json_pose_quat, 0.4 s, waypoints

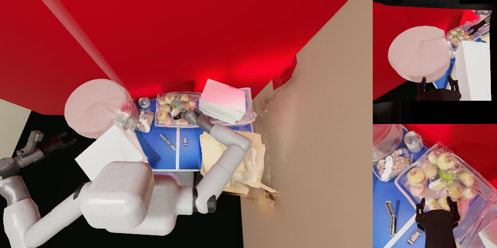R 517 -78 128, 40 42 -81, 75 -66 3, 71. L 264 542 334, 69 -39 -61, -49 -87 0, 72. Camera 116 -165 1126, 30 2 -95, 4 -100 -1
{"right": {"position": [0.517, -0.078, 0.128], "rotation": [0.113, -0.866, -0.395, -0.284], "gripper": 0.071}, "left": {"position": [0.264, 0.542, 0.334], "rotation": [0.111, 0.867, -0.227, 0.429], "gripper": 0.072}}

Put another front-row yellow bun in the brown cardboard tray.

{"right": {"position": [0.518, 0.060, 0.093], "rotation": [0.137, -0.860, -0.390, -0.299], "gripper": 0.072}}
